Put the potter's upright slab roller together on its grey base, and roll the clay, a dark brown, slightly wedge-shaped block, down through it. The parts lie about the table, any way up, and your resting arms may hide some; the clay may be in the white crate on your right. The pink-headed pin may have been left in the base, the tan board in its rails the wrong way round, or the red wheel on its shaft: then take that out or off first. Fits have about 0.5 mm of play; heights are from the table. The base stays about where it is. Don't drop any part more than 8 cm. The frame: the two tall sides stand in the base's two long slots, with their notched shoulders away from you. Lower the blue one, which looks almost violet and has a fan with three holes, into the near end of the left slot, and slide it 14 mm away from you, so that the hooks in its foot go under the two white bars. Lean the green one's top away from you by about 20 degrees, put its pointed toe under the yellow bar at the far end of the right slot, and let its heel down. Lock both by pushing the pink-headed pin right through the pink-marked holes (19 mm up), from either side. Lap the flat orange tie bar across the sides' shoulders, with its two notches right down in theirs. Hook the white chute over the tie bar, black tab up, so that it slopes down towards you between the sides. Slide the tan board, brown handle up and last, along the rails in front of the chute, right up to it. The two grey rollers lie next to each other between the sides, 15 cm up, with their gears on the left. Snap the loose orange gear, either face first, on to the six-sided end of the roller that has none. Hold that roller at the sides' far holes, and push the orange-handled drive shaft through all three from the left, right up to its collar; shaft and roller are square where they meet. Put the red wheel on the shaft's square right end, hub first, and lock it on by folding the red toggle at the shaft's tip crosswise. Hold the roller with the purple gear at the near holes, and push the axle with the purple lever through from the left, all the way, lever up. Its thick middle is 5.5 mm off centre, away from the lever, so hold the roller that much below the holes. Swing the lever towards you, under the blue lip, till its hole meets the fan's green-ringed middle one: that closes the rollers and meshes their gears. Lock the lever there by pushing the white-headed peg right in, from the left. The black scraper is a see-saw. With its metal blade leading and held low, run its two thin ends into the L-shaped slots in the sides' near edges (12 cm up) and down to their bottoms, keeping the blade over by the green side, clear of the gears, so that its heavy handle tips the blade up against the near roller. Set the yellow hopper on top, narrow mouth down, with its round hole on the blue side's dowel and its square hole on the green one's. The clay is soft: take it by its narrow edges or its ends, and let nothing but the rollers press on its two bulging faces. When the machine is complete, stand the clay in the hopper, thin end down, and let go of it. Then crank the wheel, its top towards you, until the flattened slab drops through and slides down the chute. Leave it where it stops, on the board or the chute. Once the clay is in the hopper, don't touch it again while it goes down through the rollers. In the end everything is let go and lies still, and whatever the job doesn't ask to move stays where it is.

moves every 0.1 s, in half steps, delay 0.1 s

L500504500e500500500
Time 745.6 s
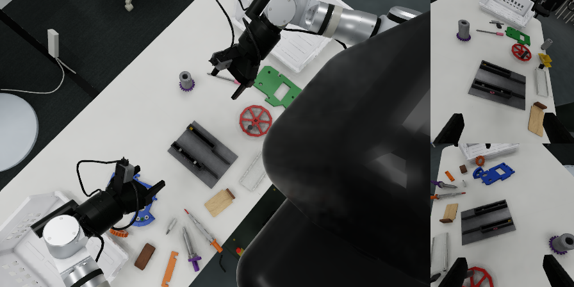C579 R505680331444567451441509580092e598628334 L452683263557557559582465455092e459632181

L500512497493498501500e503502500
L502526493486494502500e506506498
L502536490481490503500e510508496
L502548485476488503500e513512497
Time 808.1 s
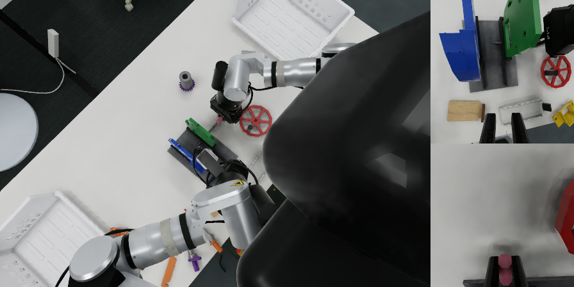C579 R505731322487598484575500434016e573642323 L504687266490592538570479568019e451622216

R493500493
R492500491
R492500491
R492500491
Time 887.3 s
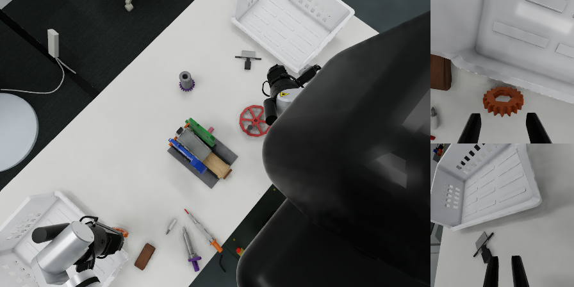C579 R558709356511562578558560444017e612645303 L415716218506600498407507536053e458630180

R552482504512504492500e530490476
R538486501509502495500e521492481
R523490501e513496488
R510498499e506498495
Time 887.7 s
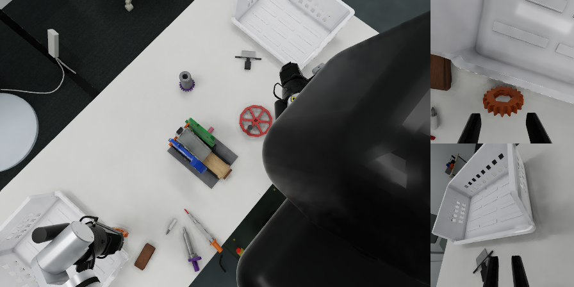C579 R567706358515555582560561448017e617644298 L415716218506600498407507536053e458630180

hold
hold
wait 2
R504500502501502499500e499502499
R520502504506502492500e499502493
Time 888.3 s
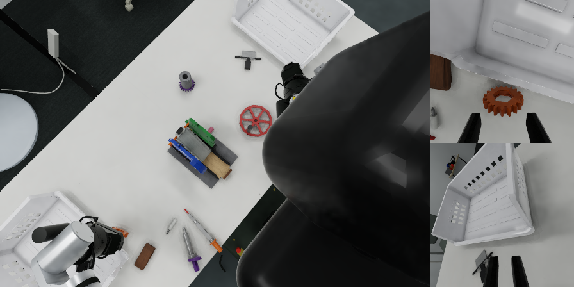C579 R568705358515554582560561448017e618643298 L415716218506600498407507536053e458630180

R545502508512504484500e502502487
R568504507517506477500e505500482
R585502505520506471500e507500478
R594496500523504463500e509500474
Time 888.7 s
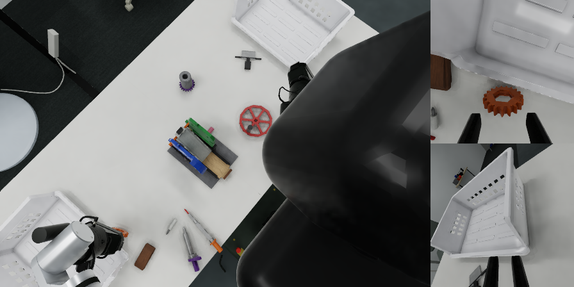C579 R578705360523543587566559454017e619643295 L415716218506600498407507536053e458630180

R599490495527502458500e507500469
R597486486528498456500e509500465
R594480476528494454500e509498462
R586476467527490452500e511496461
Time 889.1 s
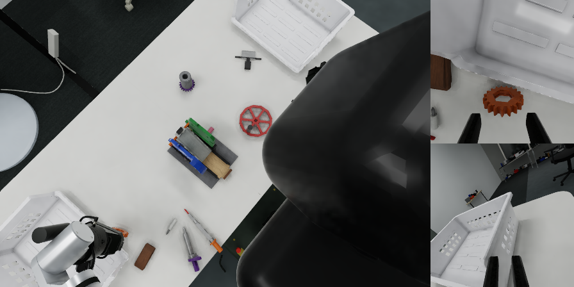C579 R597701359531514594582546466017e621643289 L415716218506600498407507536053e458630180

R572476457524484449500e509496459
R555478448521478449500e509494459
R543482440517474453500e509494459
R531488432513470454500e509492459
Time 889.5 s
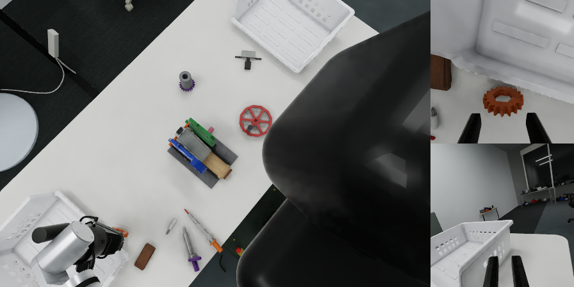C579 R609695351517487598597518486017e623642281 L415716218506600498407507536053e458630180

R523494426508468458500e508492461
R514502423504468462500e505492463
R510508424499468466500e503492468
R507512427496470471500e503494470
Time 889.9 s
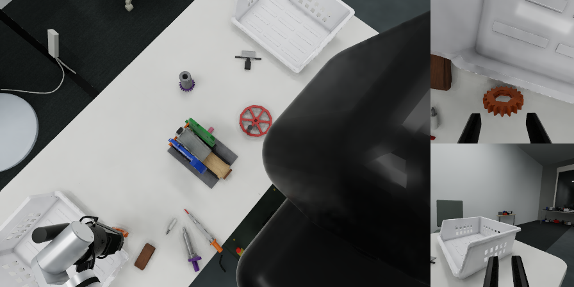C579 R612693337488480597599490511017e624641274 L415716218506600498407507536053e458630180

R507512432496474477500e502494475
R505512442495480483500e500496479
R504510456494486487500e502496485
R503506473496492493500e502496490
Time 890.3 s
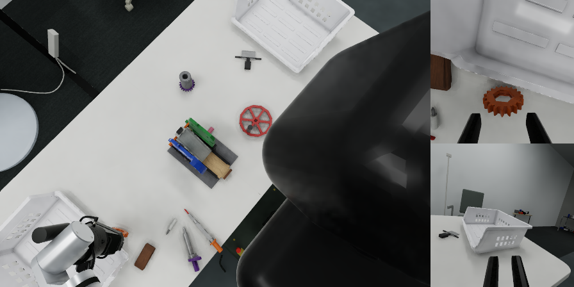C579 R613695324468486594593476528017e625640269 L415716218506600498407507536053e458630180

R502502487e499500496
hold
hold
hold
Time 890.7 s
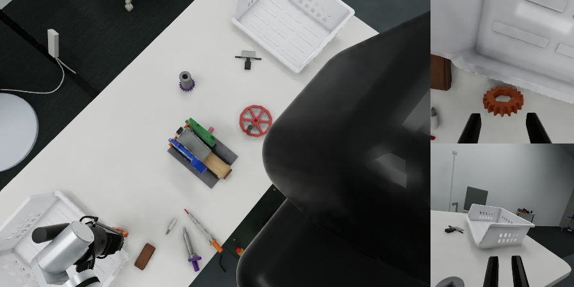C579 R613696322465488593591474531017e624640268 L415716218506600498407507536053e458630180

hold
R484536488486496505500e487510501
R446606460455488516500e457532500
R414650440436482522500e435546502
R421616450449486518500e440538502
R454550479480492507500e474516504
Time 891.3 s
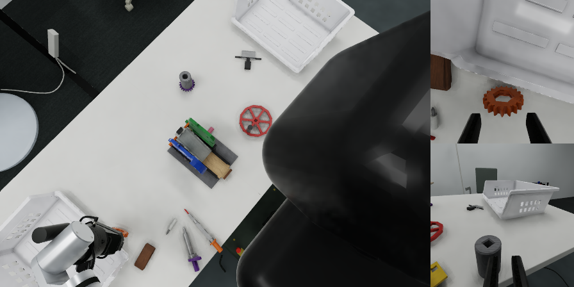C579 R603717313458513590590496543017e617645268 L415716218506600498407507536053e458630180

R487510498
Re504498502
hold
hold
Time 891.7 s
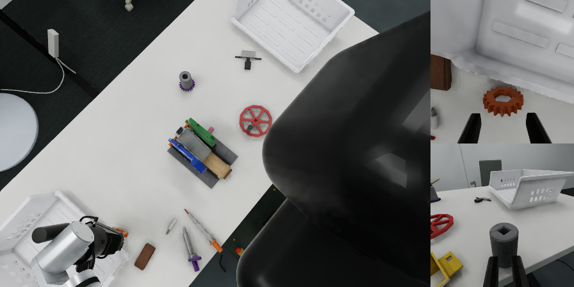C579 R599720312455517588589500546017e613647268 L415716218506600498407507536053e458630180

hold
hold
R500500500499500499540 L500512500500498500529
R500500500500500500540 L500524500499498499529
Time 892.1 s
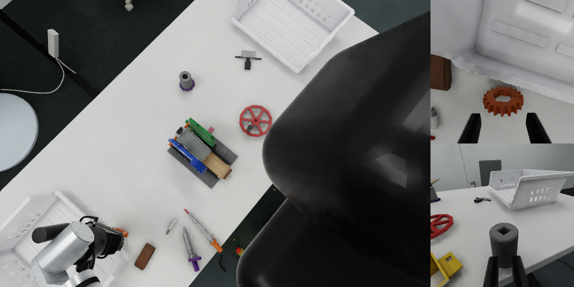C579 R599720312455517588589500545024e613647268 L415716218506600498407506536059e458630180

R501498501500500500533 L504530502500498497516
R496500501500500500513 L502520506
R494502511499502501500 L503520503
R492504521500504500500 L503526503
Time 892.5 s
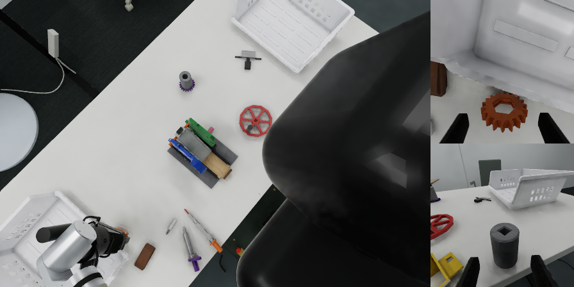C579 R599721312456517588589500545062e614646269 L416721218507600497406508535081e458632183

R487504528500506500500 L504530502
R489502521 L503520503
R490502519 L501514504
R493504522 L501516504
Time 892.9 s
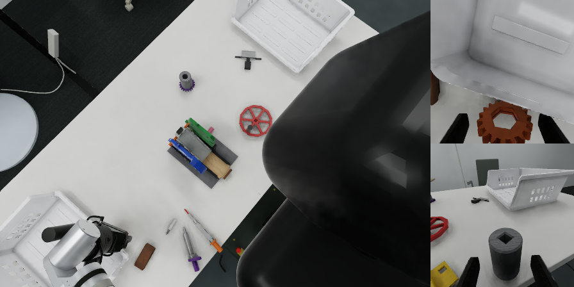C579 R597721316458518589590500543063e616646271 L416725218507600497406508535081e459633185

R486504529 L503520503
R489502521 L503514503
R489502521 L501504504
R486504523
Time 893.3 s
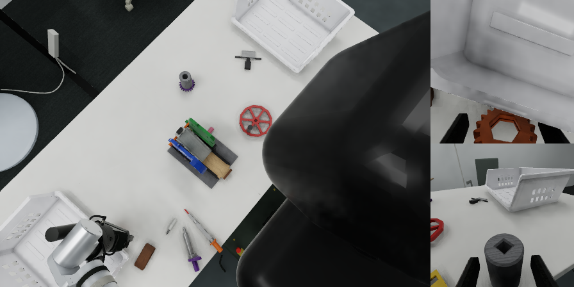C579 R595722320458518589590500543063e616646273 L416728218507600497406508535081e459634187

R489502518501502501460 L500500503500502500460
R494500508501502501460 L501500501500500500460
R497500503500500500460 L501500501500500500460
R497500503500500500460 L500502500500500500460
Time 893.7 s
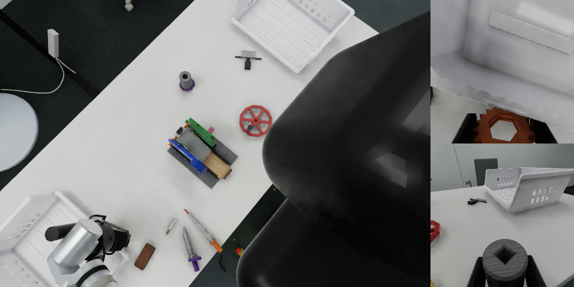C579 R594723322459517589591500542044e615646274 L416728218507600498407508535062e459634188

R499500501500500500460 L501502499500500500460
R499500501500500500460 L500500500500500500460
R499476501 L500478500
R499454501 L500456500
